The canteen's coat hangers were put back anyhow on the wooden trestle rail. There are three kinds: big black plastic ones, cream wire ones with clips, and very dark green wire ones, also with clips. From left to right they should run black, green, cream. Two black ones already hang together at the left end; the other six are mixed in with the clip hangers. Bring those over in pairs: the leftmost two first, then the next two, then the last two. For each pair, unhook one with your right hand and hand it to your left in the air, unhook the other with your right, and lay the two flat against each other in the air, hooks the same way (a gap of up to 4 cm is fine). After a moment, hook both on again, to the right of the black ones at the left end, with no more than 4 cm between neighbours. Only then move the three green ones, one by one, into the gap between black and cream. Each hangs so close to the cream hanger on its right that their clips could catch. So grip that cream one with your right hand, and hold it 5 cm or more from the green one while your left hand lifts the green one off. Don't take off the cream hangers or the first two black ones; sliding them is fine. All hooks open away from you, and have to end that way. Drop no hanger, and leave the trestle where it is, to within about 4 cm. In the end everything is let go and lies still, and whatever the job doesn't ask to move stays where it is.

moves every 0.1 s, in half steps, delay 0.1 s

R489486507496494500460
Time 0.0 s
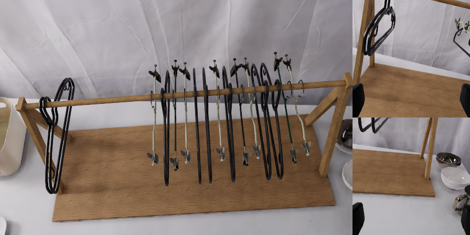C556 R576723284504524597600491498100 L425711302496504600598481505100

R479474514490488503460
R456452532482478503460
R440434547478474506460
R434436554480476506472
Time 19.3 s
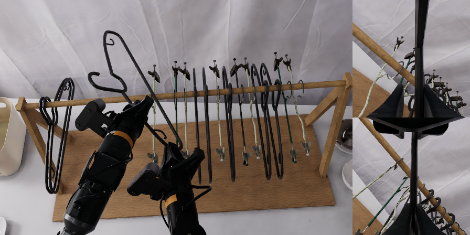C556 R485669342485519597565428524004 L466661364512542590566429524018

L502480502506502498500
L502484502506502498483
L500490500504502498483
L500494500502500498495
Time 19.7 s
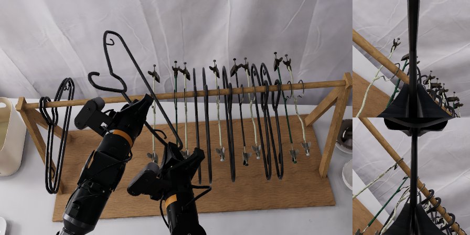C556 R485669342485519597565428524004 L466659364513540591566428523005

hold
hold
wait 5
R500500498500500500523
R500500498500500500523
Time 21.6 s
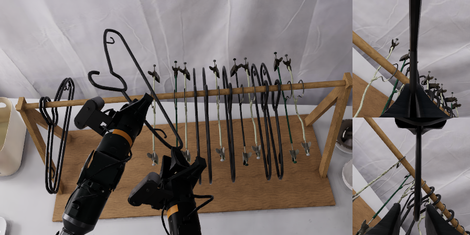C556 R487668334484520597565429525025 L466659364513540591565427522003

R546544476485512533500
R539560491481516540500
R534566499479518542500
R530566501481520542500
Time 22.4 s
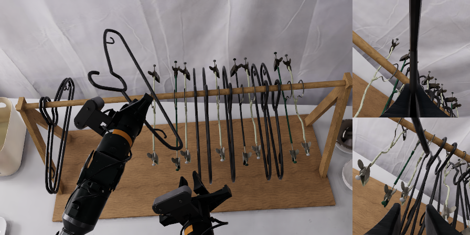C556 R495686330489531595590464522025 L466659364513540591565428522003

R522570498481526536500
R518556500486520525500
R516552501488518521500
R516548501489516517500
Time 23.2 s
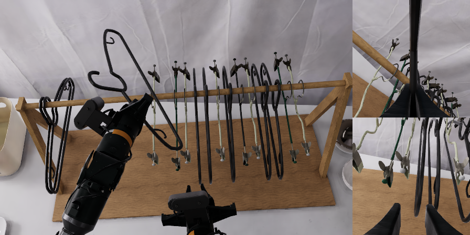C556 R498698329495539592599493509025 L466659364513540591565428522003

R514532501493512507500
R514534501493512507500
R514534501493512507500
R512526501494508502500
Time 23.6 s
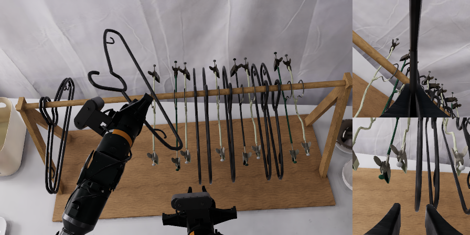C556 R499701329496541591600499505025 L466659364513540591565428522003

R512520501496506500500
R510516503496506498500
R510514503496506498500
R510514503498504498500
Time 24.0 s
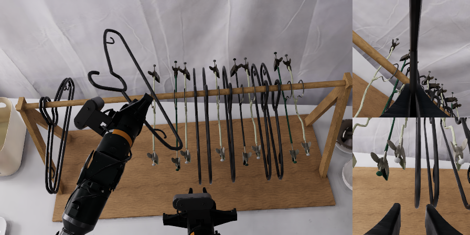C556 R499702329497542591600500503025 L466659364513540591565428522003

R510512503
R508510501
R506506501
R502504500
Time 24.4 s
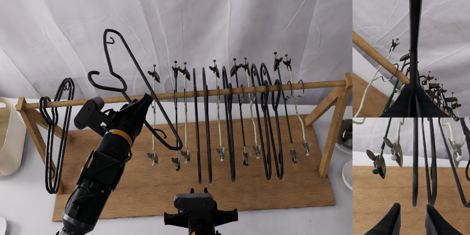C556 R500704329498543590600500502025 L466659364513540591565428522003

hold
hold
hold
hold
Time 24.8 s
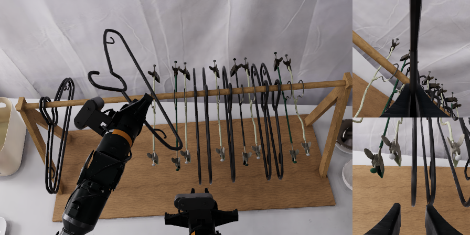C556 R500704329499543590600500502025 L466659364513540591565428522003

hold
R501512518500502500500
R501524536500506500500
R501532558
R496530571
R492514551
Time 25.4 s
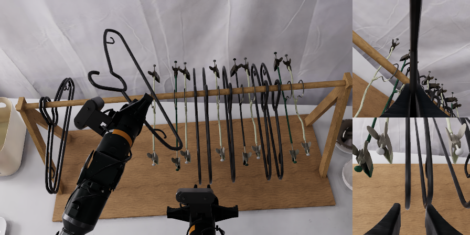C556 R502710335504544590600498497025 L466659364513540591565428522003

R489506541
R487502537
R488498527502496504492
R489494517502496502492
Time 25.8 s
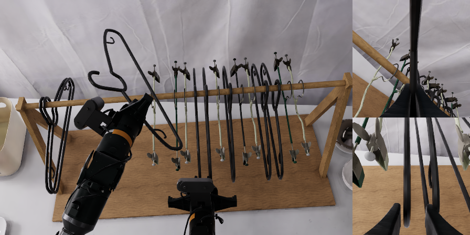C556 R502713341504544589600498497024 L466659364513540591565428522003

R489490507502496502495
R488488505
R490490505
R490490503
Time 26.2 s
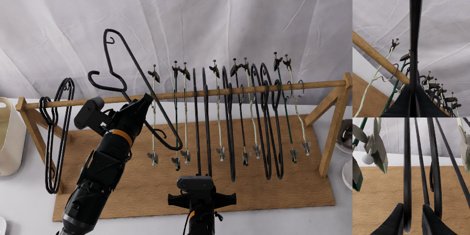C556 R502713343503544590600499497018 L466659364513540591565428522003

R492492503502496502482
R494494502502498500482
R496496502502498500494
R500496500
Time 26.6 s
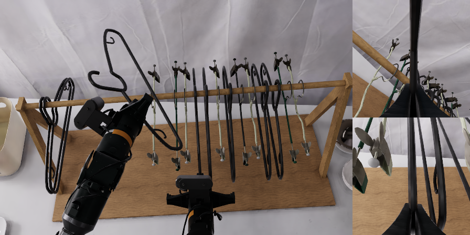C556 R501713343502544590600500498004 L466659364513540591565428522003

hold
hold
R502480498
R502462498
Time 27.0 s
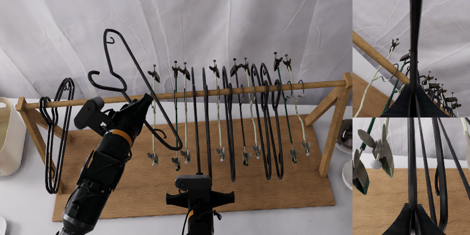C556 R501712343502543590600499499004 L466659364513540591565428522003

R501444494
R505432492
R507450491
R507472491
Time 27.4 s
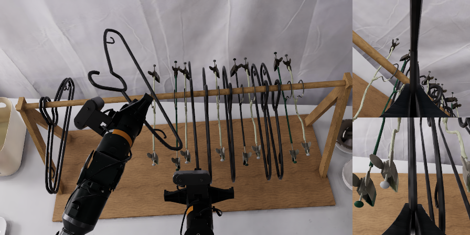C556 R500704343501543590600499500004 L466659364513540591565428522003

R505490492
R503494494
R503494494
R503494494
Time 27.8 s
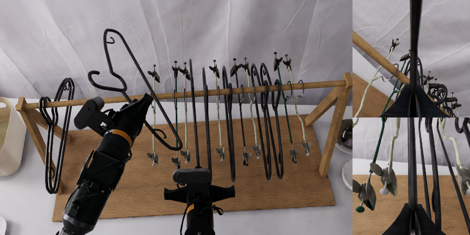C556 R500703343501543590600499499004 L466659364513540591565428522003

R503494494
R502494496
hold
hold
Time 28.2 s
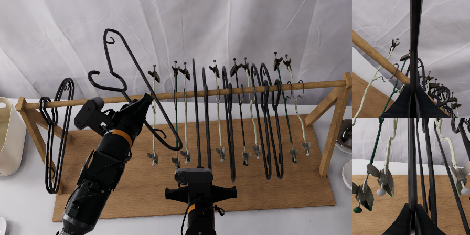C556 R501703343502543590600499498004 L466659364513540591565428522003

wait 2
R498502478
R498504456
R499508434
R500508426
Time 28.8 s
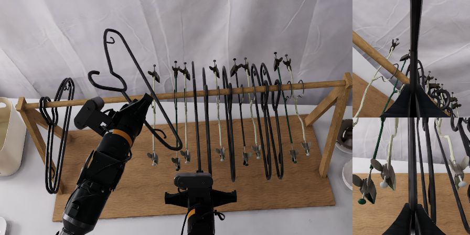C556 R501703337502544590600499499004 L466659364513540591565428522003

R508514423498500504497
R516518422495500508497
R521514420495496516497
R523508418494492523497
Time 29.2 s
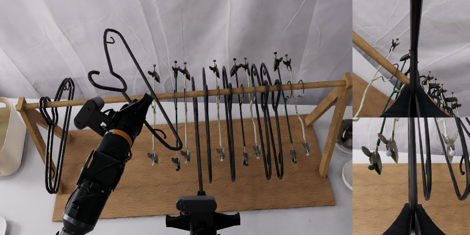C556 R502704325499545589600502500004 L466659364513540591565428522003

R517506436496492520497
R515498437496490522497
R516492432496488524497
R518490430496488524497
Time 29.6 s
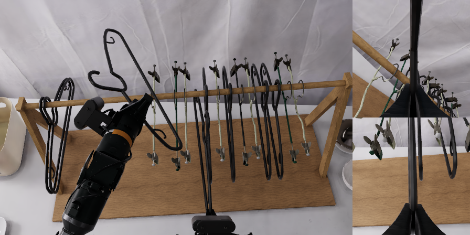C556 R506702314491546588599513503004 L466659364513540591565428522003

R528476427498488524497
R538466423498486524497
R548452428499486516497
R553446437499486508497
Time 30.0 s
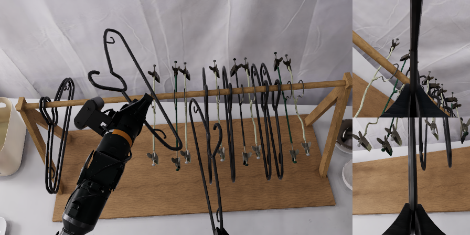C556 R511695301477544587595528511004 L466659364513540591565428522003

R554448453501486494497
R551454462503484484497
R542458474504484478497
R535458481506486475497
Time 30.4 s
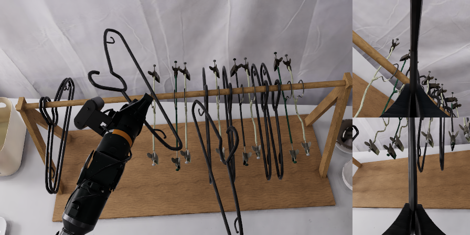C556 R521684293470543585594527519004 L466659364513540591565428522003

R528460494508486471497
R522460500507488469497
R517460509509490469497
R513460517510492471497
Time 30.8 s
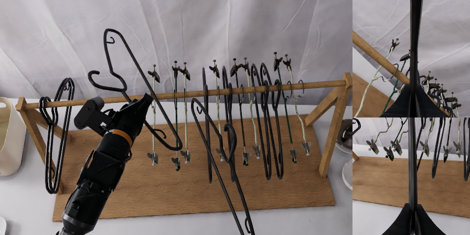C556 R525678291471544585596513526004 L466659364513540591565428522003

R508464523512492471497
R502466528512494471497
R491468535511494469497
R485466541513494469497
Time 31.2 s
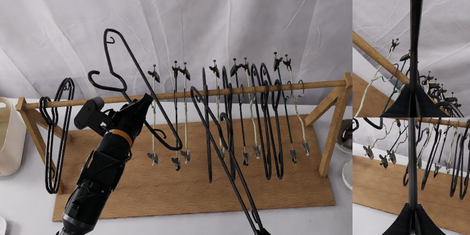C556 R528669294473542587595499530004 L466659364513540591565428522003

R473464556515494465497
R462460569517492462497
R452460578519492464497
R449466581519492464497
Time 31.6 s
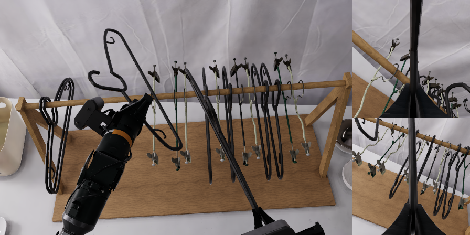C556 R526662303480539590593478530004 L466659364513540591565428522003

R450470576519494468497
R450472578520494470497
R449472583520494470497
R447474587520494470497
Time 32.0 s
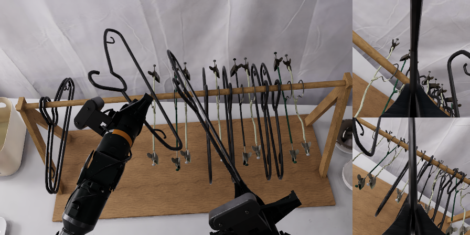C556 R519658315484535592587460530004 L466659364513540591565428522003

R459482564516496479497
R459488564516496479497
R454488570518496478497
R447486581520496474497
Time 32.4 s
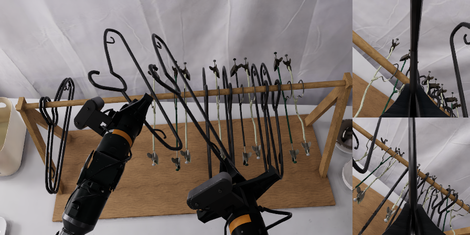C556 R513655325487529595580447527004 L466659364513540591565428522003

R455492566516496479497
R451502562514496481497
R443508563516496481497
R434510570518496478497
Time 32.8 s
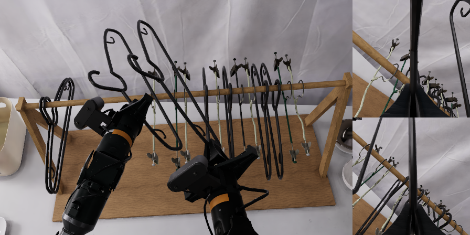C556 R506654335489523597573436524004 L466659364513540591565428522003

R448512554513496483497
R453522538509498487497
R456526524507498491497
R453528518507498493497
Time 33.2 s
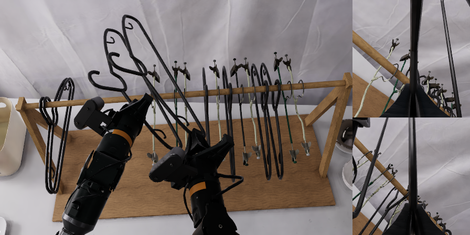C556 R499656343491519598566428520004 L466659364513540591565428522003

R457528516506498498497
R460526507
R468524503
R474520500
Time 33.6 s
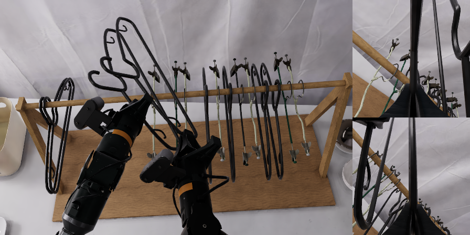C556 R494660344491517598565426519004 L466659364513540591565428522003

R476522500
R476526500
R476530500
R478530500
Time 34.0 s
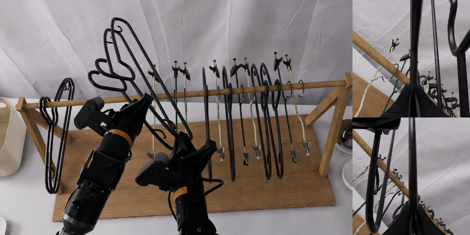C556 R492661343490516598566427518004 L466659364513540591565428522003

R484526501
R488522503
R490518505
R492516505
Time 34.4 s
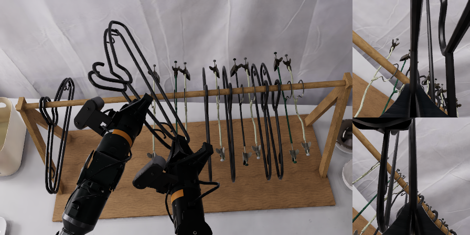C556 R490662343490516598565427518004 L466659364513540591565428522003

R492516505
R492516505
R492514505
R494510502
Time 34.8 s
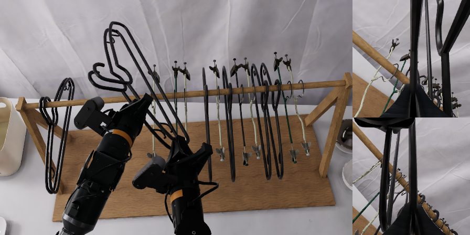C556 R490664343491516598565426518004 L466659364513540591565428522003

R496504500
hold
hold
hold
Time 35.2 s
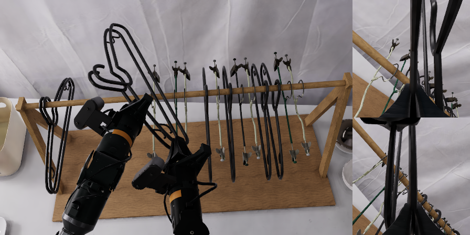C556 R490665344491516598565426518004 L466659364513540591565428522003

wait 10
L488516495
L473530490
L457540471501500508499
L450540456501500514499
L465528463503502512498
